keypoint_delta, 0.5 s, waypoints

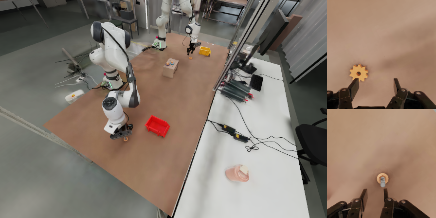R -232 782 346, 0 100 0, -95 0 -32, 34. L 417 793 1556, 0 100 0, -79 0 -62, 68. Camera 882, 5 80 59, 100 -6 0

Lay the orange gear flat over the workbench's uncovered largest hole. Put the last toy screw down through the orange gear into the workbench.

R500500500505500501496500499 L542535546500500509502500491
